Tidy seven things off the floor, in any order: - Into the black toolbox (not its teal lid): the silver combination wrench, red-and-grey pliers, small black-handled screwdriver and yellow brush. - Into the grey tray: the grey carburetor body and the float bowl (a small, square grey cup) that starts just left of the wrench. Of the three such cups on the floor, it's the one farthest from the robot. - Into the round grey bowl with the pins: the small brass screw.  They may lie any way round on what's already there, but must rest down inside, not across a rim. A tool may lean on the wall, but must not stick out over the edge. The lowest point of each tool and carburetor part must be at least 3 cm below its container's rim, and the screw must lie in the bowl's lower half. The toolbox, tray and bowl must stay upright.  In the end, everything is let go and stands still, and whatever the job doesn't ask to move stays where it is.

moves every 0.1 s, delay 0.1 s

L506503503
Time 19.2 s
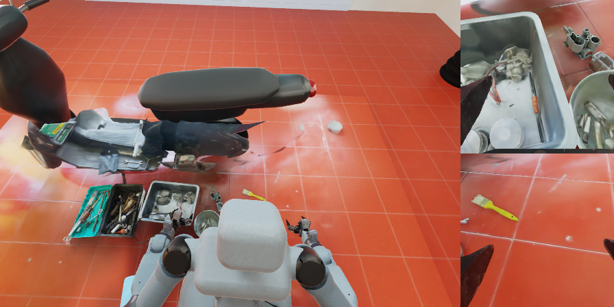C557 R599821346485560578598498520102e619730210 L433821358528556578595499467102e414738218

L513507506
L518509509500503504500
L519510509499506508500
L519508509498509511500
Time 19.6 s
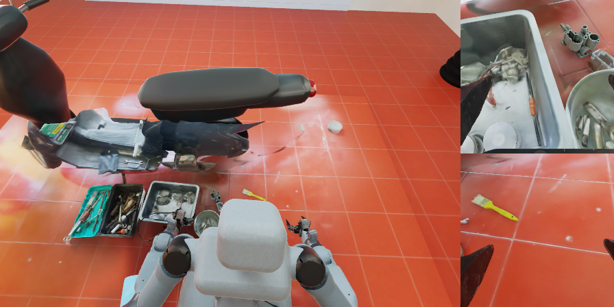C557 R599821346485560578598498520102e619730210 L438824360527558577594503465102e414741220

L519506510498511513500
L518506510498512514500
L517506509498512514500
L516505508498513513494
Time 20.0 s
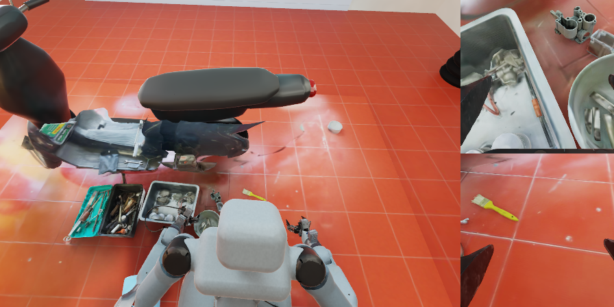C557 R599821346485560578598498520102e619730210 L445828363526566571585520451102e408743228

L516504508498513513494
L515505508498513513495
L517505507497514513500
L515505507497515513493
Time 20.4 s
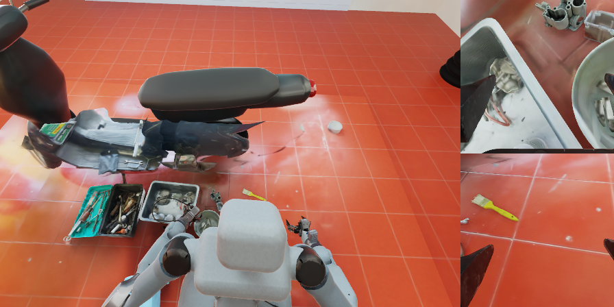C557 R599821346485560578598498520102e619730210 L451831365524573564569534436096e400744238

L515503508498515512493
L514504507497515512495
L514505506497515512500
L514504507497515512500
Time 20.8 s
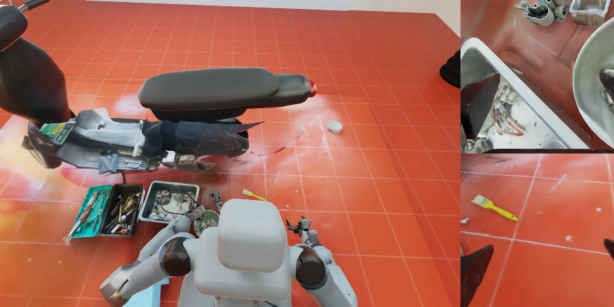C557 R599821346485560578598498520102e619730210 L456833367522580556547542422090e394744252

L513505506496515511500
L512505507497516511493
L511505507497516511493e498506530
L512506506496516510495e501508528
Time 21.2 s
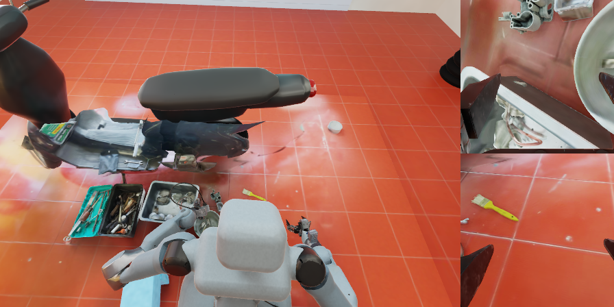C557 R599821346485560578598498520102e619730210 L462836369520586548521544412086e390745266

L512505507496515509500
L511505507496516510493
L510505507496517510493
L511505507496517509495e508511523
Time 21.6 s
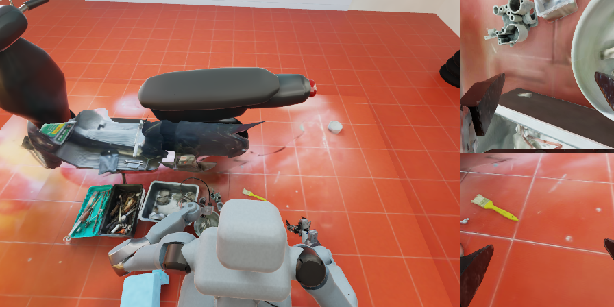C557 R599821346485560578598498520102e619730210 L467839369517591538494539408080e391747278

L510506507496517508500e511513519
L512506506496516507500
L509506508496517508500
L511506507496517507493
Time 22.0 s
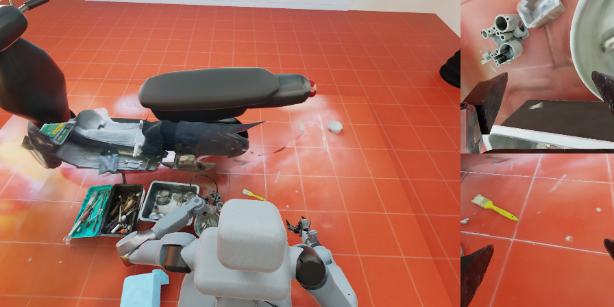C557 R599821346485560578598498520102e619730210 L471842370514595529467532411077e394751287

L510506508496517507493
L510507507495518507495
L511507508495518507500
L510507508495517506500e515508524
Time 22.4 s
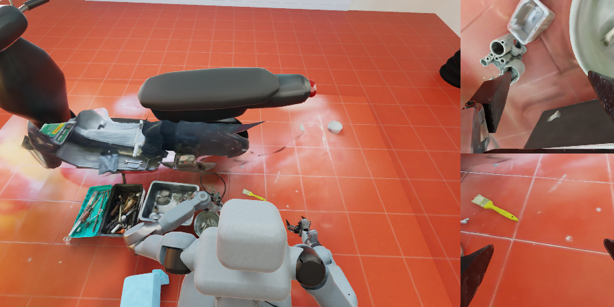C557 R599821346485560578598498520102e619730210 L476845371510598519442521421071e399753298

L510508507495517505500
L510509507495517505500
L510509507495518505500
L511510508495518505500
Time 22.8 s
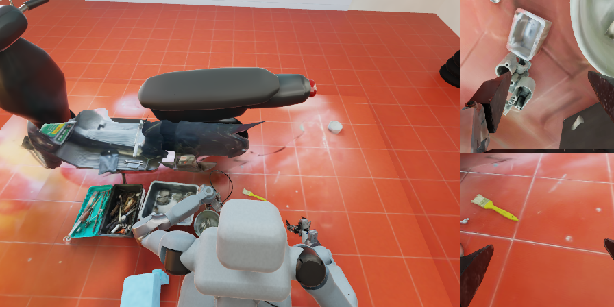C557 R599821346485560578598498520102e619730210 L480849372507599510423511437071e405756307

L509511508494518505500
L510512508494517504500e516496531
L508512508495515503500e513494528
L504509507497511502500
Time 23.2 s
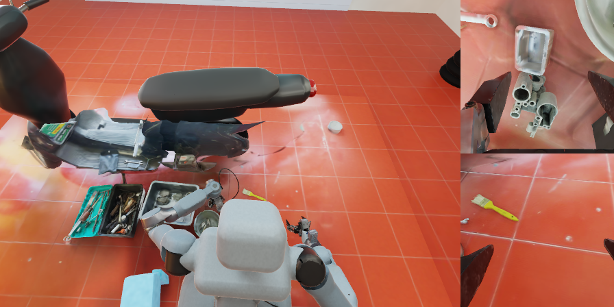C557 R599821346485560578598498520102e619730210 L484853373502600500409502459071e412756317

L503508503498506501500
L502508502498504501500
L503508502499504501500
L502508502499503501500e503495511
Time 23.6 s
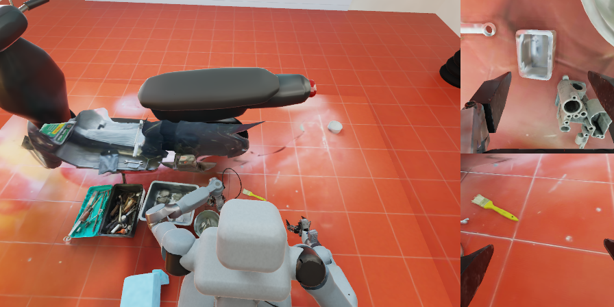C557 R599821346485560578598498520102e619730210 L486856374500600497405499467071e415756321

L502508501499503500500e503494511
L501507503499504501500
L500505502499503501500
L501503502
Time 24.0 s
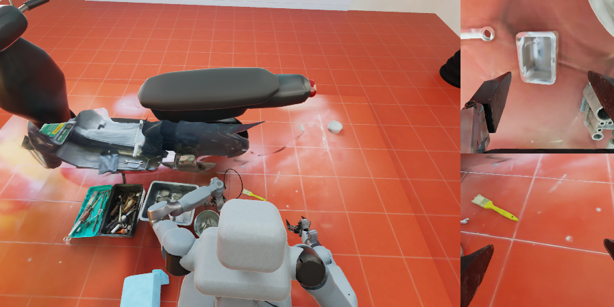C557 R599821346485560578598498520102e619730210 L486859374499600496404498472071e417755324

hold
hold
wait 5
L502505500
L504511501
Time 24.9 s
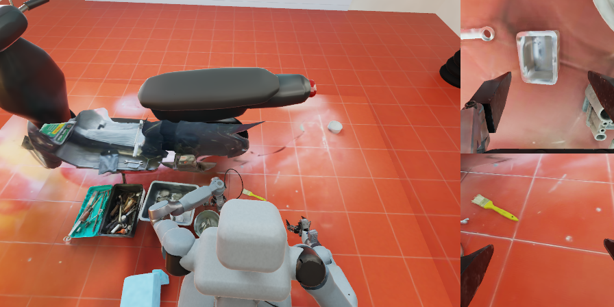C557 R599821346485560578598498520102e619730210 L486860375499600496404498472071e418755325

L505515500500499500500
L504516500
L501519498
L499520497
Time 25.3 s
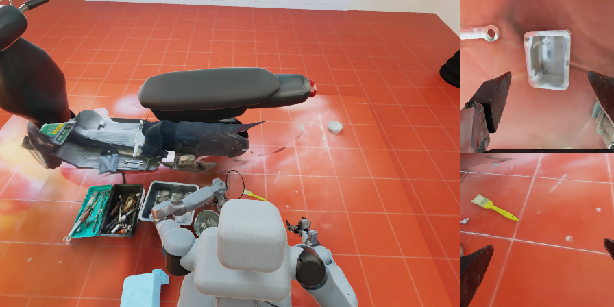C557 R599821346485560578598498520102e619730210 L489865376500600496404499472071e421757326

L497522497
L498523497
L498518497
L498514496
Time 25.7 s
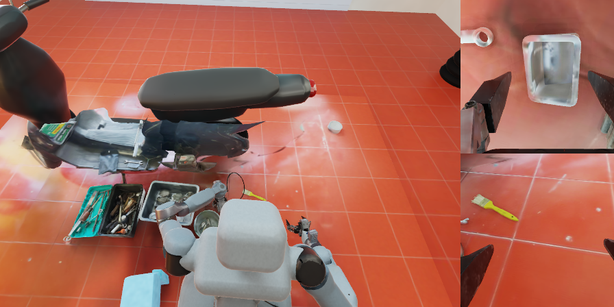C557 R599821346485560578598498520102e619730210 L489873376500600496404499472071e424759326

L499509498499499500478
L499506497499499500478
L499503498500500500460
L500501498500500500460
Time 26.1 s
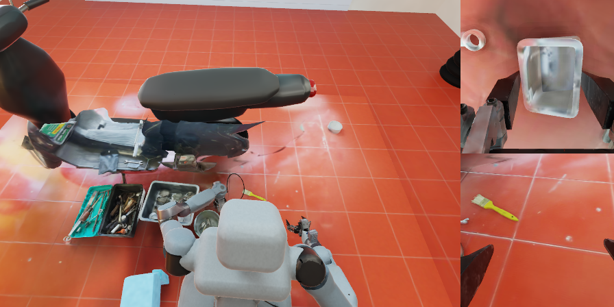C557 R599821346485560578598498520102e619730210 L488876376499600496404498471048e426760325

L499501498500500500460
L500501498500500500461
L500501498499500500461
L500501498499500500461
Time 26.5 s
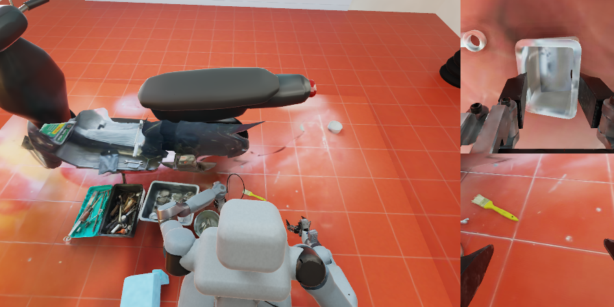C557 R599821346485560578598498520102e619730210 L489876376499600496404498472040e425760325

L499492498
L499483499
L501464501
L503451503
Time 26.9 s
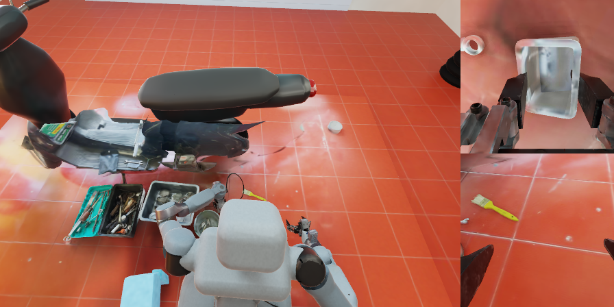C557 R599821346485560578598498520102e619730210 L487872373498600494404497471040e424759325

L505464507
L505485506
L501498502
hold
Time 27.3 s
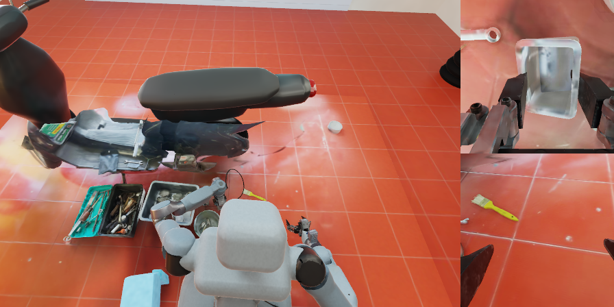C557 R599821346485560578598498520102e619730210 L488861375499600495404498472040e419756325

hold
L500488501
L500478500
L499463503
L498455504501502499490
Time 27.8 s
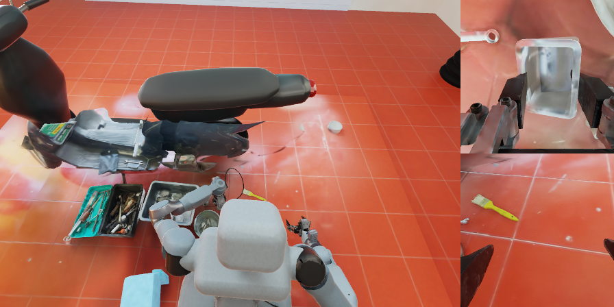C557 R599821346485560578598498520102e619730210 L487856374499600494404497471040e417754326

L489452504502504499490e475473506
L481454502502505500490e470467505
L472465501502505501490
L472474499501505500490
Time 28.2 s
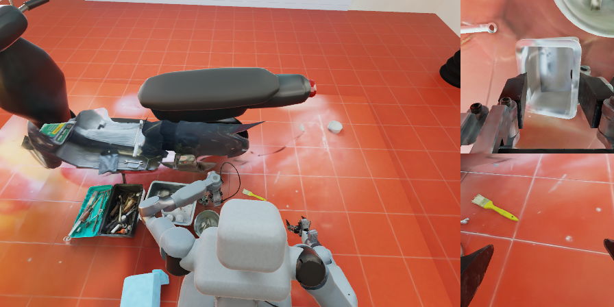C557 R599821346485560578598498520102e619730210 L481839374499600495403498476040e407744326

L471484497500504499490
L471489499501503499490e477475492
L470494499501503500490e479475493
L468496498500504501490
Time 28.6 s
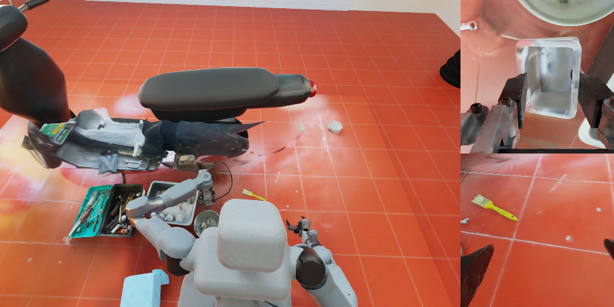C557 R599821346485560578598498520102e619730210 L469833373499600496402498481040e398736323

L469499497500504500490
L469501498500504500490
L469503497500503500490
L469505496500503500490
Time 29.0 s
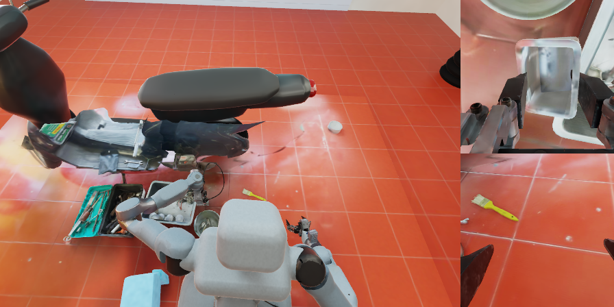C557 R599821346485560578598498520102e619730210 L456833372499600496401498486040e391729318

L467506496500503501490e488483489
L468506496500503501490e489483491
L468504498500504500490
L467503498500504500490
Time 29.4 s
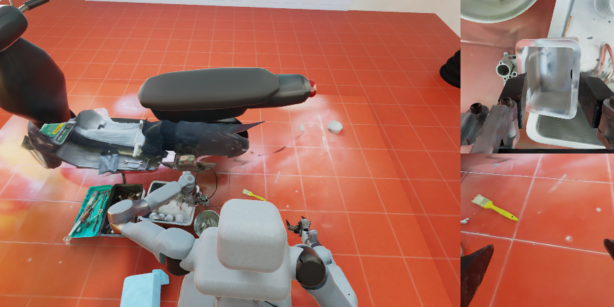C557 R599821346485560578598498520102e619730210 L444835371499600496400498492040e386723314

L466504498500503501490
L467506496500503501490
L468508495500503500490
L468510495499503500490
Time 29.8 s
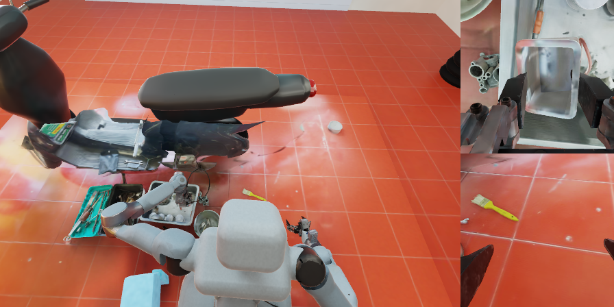C557 R599821346485560578598498520102e619730210 L431837371498600497400498497040e383719309

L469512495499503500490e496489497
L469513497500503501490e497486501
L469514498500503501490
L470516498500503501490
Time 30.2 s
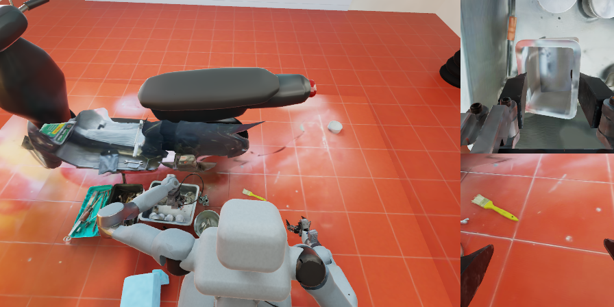C557 R599821346485560578598498520102e619730210 L419842369499600496400499502040e382716308

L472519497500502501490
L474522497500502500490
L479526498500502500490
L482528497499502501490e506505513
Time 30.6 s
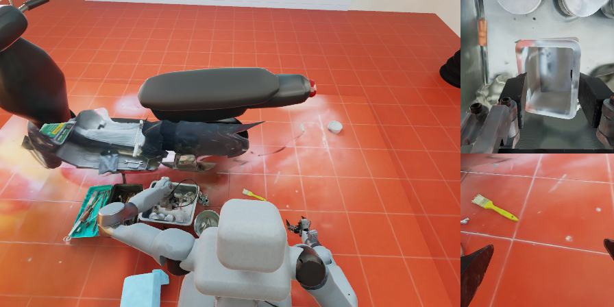C557 R599821346485560578598498520102e619730210 L409850369498600497400499507040e382716309

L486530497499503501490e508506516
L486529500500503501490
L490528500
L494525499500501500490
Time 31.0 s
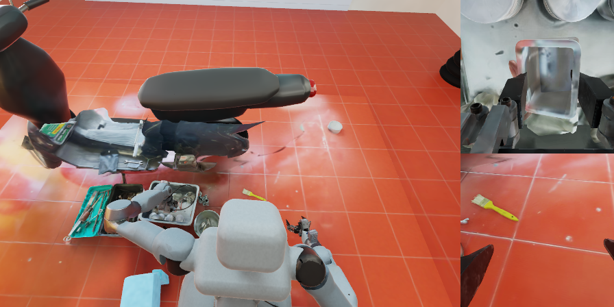C557 R599821346485560578598498520102e619730210 L404861368498600497401498510040e385719314

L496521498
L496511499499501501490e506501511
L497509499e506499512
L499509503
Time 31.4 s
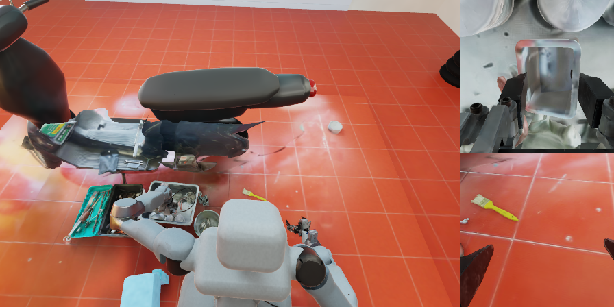C557 R599821346485560578598498520102e619730210 L403869367498600496401498512040e388723317

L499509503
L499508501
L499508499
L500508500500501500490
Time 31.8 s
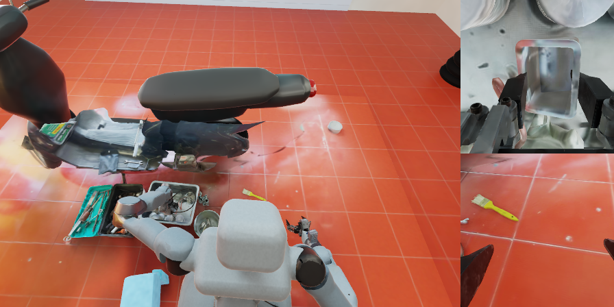C557 R599821346485560578598498520102e619730210 L403872368497600496401498512040e390724320

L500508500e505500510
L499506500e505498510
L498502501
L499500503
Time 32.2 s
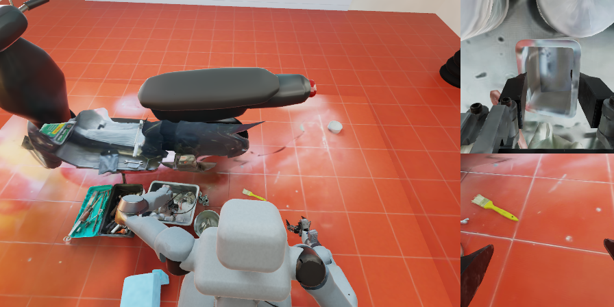C557 R599821346485560578598498520102e619730210 L403875367497600496401498513040e391724322

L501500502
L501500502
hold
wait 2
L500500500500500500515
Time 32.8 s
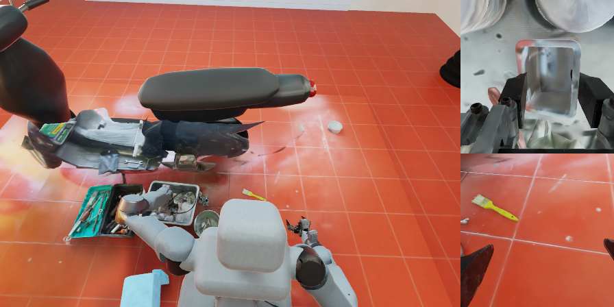C557 R599821346485560578598498520102e619730210 L403875367497600496401498513040e392724322

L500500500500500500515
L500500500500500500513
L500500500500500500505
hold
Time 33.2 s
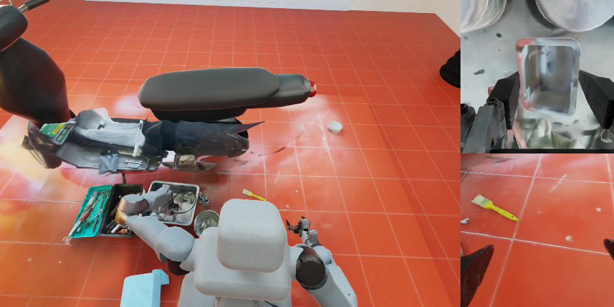C557 R599821346485560578598498520102e619730210 L403874368497600496401498513053e391724322

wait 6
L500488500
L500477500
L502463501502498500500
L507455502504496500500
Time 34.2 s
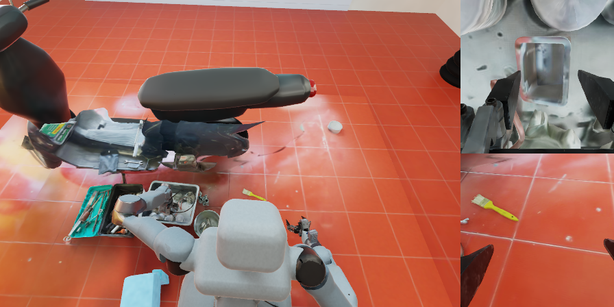C557 R599821346485560578598498520102e619730210 L402869367497600496401497512054e389720320

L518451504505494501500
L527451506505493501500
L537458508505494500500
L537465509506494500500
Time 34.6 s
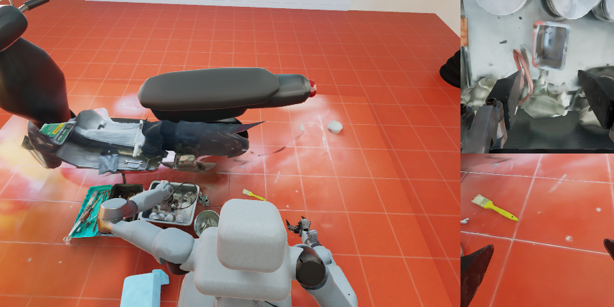C557 R599821346485560578598498520102e619730210 L408851369494600502400494501054e382711312

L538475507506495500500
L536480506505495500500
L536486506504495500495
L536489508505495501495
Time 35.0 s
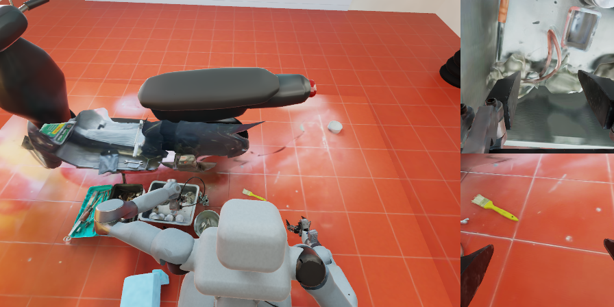C557 R599821346485560578598498520102e619730210 L421841371492599509401493491053e381709310

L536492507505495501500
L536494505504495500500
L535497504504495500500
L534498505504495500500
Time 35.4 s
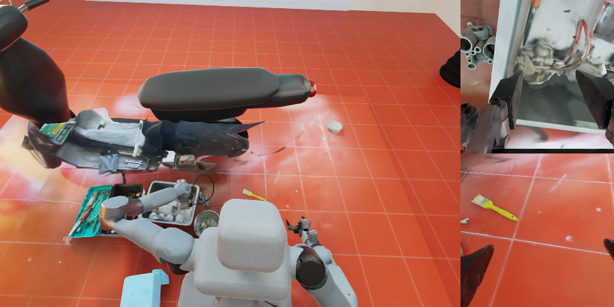C557 R599821346485560578598498520102e619730210 L435838375490598515402493482050e384712315

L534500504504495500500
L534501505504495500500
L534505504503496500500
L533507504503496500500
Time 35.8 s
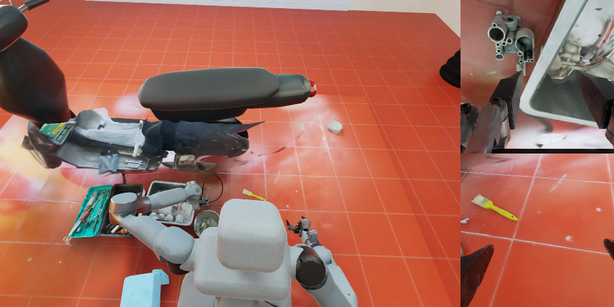C557 R599821346485560578598498520102e619730210 L448839378488597521404494474050e389717322

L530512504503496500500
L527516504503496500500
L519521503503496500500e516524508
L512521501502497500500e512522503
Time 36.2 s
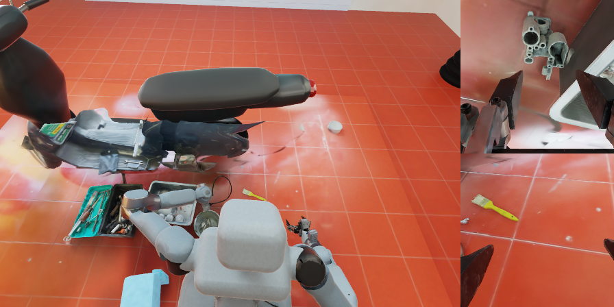C557 R599821346485560578598498520102e619730210 L461843380488596525405496468050e396725328

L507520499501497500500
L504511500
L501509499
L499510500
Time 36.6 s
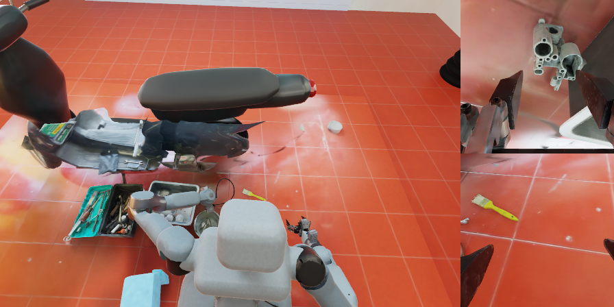C557 R599821346485560578598498520102e619730210 L464849380487596526406497465050e400731329

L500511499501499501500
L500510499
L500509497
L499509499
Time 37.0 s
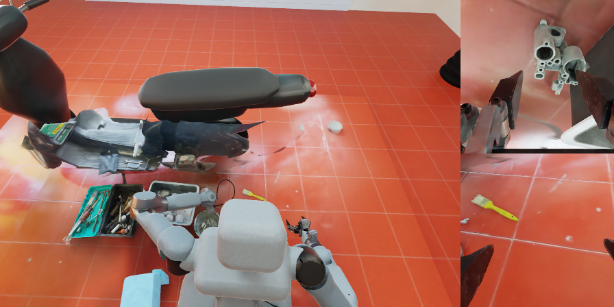C557 R599821346485560578598498520102e619730210 L464853381487595527407497464050e401733330

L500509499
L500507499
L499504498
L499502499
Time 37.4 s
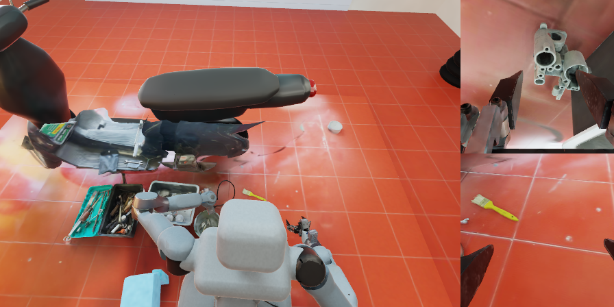C557 R599821346485560578598498520102e619730210 L464855381486595527407497464050e402734330

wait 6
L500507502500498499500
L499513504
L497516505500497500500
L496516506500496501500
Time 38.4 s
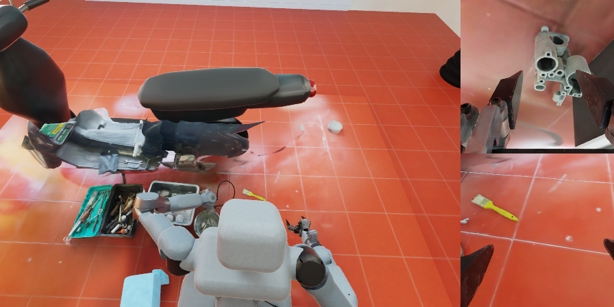C557 R599821346485560578598498520102e619730210 L464859381487595527407498463050e404736330

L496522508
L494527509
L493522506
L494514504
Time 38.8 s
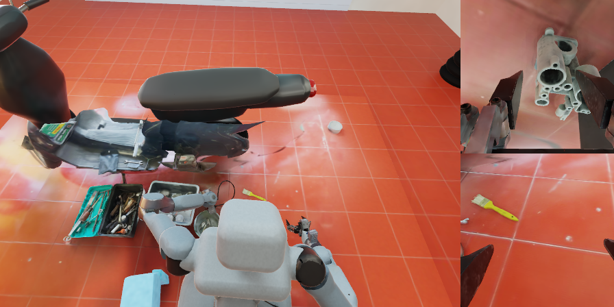C557 R599821346485560578598498520102e619730210 L463868385486595527408498460050e408740331

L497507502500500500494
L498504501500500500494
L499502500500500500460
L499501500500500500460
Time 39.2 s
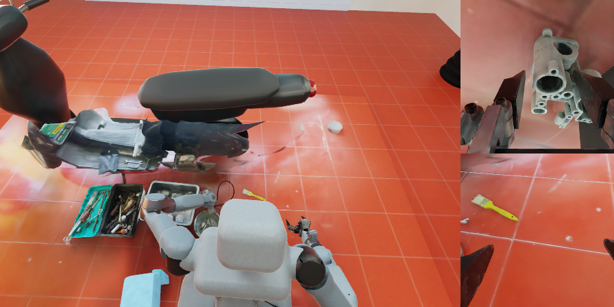C557 R599821346485560578598498520102e619730210 L462871386485595527408497460041e409741331

L500500500500500500464
L500500499500500500464
L500500499500500500464
L503491499
L506482499
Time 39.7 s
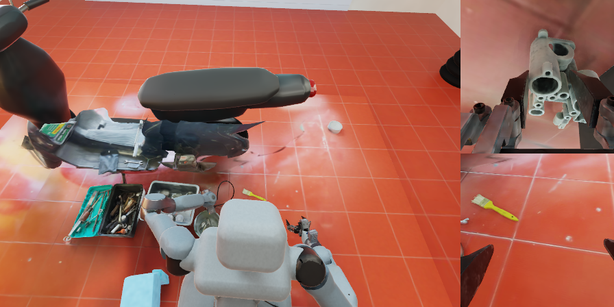C557 R599821346485560578598498520102e619730210 L462870385485595527408497460038e409741331

L513464502
L518449505
L516463507e493492499
L509484505e497500497
